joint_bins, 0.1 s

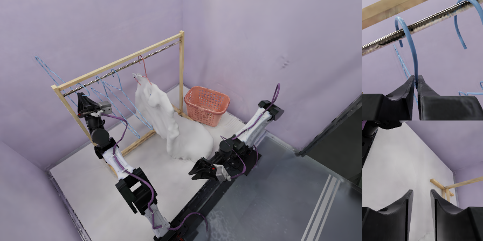R joints 81 65 29 28 -2 -53, 75 67 209, 11 98 -14, 62 4 78, 26. L joints -5 112 95 65 14 18, 554 231 510, 63 -29 72, 1 -92 -39, 6. Camera -105 333 990, 44 -46 -77, -72 -70 0

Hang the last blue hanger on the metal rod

128 128 128 128 128 128 75 127 120 126 109 126 125 0
